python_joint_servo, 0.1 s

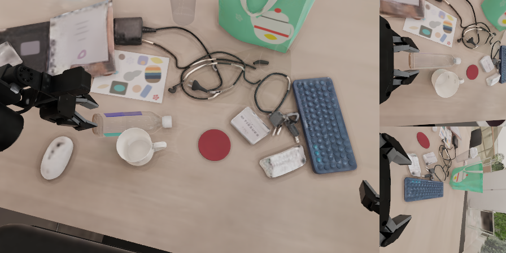R joints 22 -22 -42 -132 -6 55 59, 352 -429 182, 74 33 -59, 37 -93 -5, 107. L joints 5 51 -8 -134 -15 57 -76, 333 240 115, 12 -42 -90, -95 -31 2, 44. Camera 159 -61 810, 29 8 -95, 27 -96 0
right.servo_j([0.391, -0.376, -0.728, -2.300, -0.101, 0.961, 1.029])
right.gripper.move(0.107)
left.servo_j([0.090, 0.888, -0.147, -2.335, -0.258, 0.987, -1.322])
left.gripper.move(0.044)

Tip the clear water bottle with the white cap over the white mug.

left.servo_j([0.072, 0.891, -0.173, -2.351, -0.294, 1.022, -1.326])
